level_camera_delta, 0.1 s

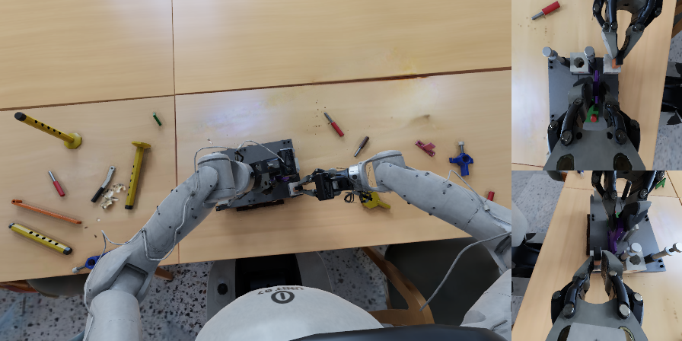R 136 792 113, -88 46 -11, -15 -6 99, 13. L 66 777 141, 64 75 15, 20 2 -98, 10. Camera 909, 0 98 21, 100 0 0

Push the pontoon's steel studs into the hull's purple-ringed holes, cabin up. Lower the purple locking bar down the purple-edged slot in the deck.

R501498509502502500487 L499502501500500500490
